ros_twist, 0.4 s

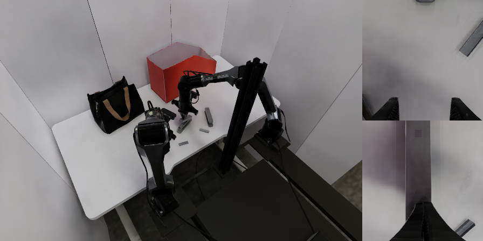R 296 3 87, -3 3 -100, -92 -39 2, 0. L 241 151 87, 8 -23 -97, -93 -37 1, 39. Camera -331 437 992, 53 -35 -78, -55 -84 0

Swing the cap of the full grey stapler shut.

right_twist: {linear: {x: -0.011, y: 0.020, z: -0.046}, angular: {x: -0.04, y: 0.01, z: 0.01}}
right_gripper: {position: 0.000}
left_twist: {linear: {x: 0.000, y: 0.000, z: 0.000}, angular: {x: 0.00, y: 0.00, z: 0.00}}
left_gripper: {position: 0.040}
